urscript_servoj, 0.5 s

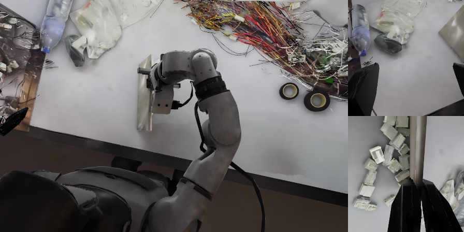R joints -77 -31 53 38 -16 -70 60, 271 9 98, -16 53 -83, -13 83 55, 6. L joints 39 64 106 -37 -61 86 -57, 161 286 246, 77 -27 -58, -33 -94 0, 80. Camera 188 -175 713, 2 16 -99, 18 -97 -16
servoj([-1.3387, -0.5450, 0.9179, 0.6557, -0.2849, -1.2304, 1.0453]) # right
rq_move(236) # right
servoj([0.6812, 1.1214, 1.8452, -0.6482, -1.0687, 1.4961, -1.0020]) # left
rq_move(0) # left

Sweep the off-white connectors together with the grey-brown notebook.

servoj([-1.5568, -0.6517, 1.1142, 0.4822, 0.0759, -1.0725, 1.3028]) # right
rq_move(255) # right
